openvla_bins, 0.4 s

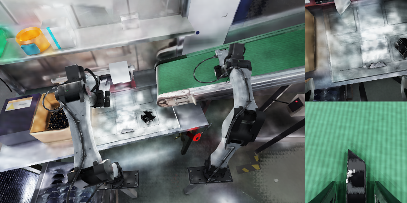R 364 -161 893, 13 -11 99, 95 -29 -15, 43. L -244 1 735, -2 11 99, 100 -8 3, 98. Camera 917, -2 -55 -83

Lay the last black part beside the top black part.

128 129 128 128 127 128 33 128 128 128 128 128 128 255
